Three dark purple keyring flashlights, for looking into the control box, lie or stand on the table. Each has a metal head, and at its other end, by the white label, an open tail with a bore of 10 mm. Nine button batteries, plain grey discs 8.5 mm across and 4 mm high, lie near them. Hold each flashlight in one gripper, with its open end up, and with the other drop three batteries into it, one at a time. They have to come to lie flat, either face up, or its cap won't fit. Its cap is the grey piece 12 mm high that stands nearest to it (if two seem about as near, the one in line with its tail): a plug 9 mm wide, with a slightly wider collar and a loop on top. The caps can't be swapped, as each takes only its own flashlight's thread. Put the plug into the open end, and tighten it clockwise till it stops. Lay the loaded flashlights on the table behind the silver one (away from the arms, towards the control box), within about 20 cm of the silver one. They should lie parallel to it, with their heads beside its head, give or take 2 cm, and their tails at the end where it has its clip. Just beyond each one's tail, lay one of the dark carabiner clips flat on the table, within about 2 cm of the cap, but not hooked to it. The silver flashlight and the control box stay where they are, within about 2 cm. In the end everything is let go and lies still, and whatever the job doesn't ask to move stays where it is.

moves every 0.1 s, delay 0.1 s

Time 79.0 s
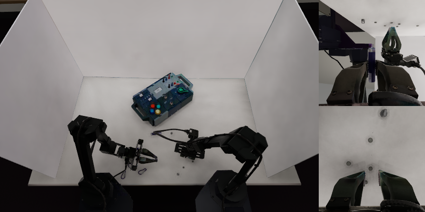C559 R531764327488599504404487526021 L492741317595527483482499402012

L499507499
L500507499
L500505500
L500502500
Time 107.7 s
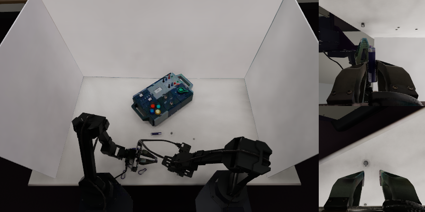C559 R516757305496600501411496545025 L491743317595526484484498401012

R511515495499500497500
R510515495499500497500
R511514495498500496500
R511511495498499496500
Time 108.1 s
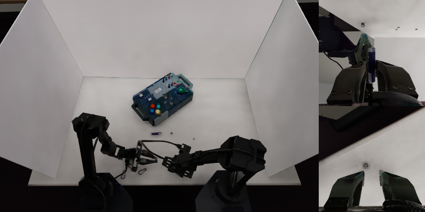C559 R516760305496600501411496546025 L491743317595526484484498401012

R510508495498500496500
R510506495499500497500
R509506495499500497500
R509506495499500497500
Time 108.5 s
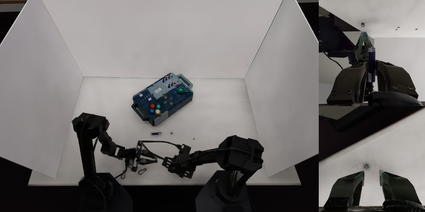C559 R517761305497600501411496546025 L491743317595526484484498401012

R510506495498499497500
R508504497
R506503498
R503501499
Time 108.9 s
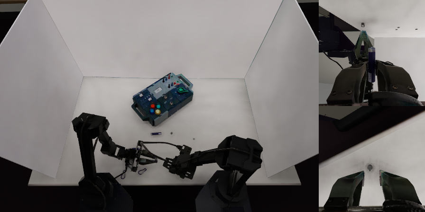C559 R518762304499600500411499545025 L491743317595526484484498401012

hold
hold
hold
R500504500500498500500
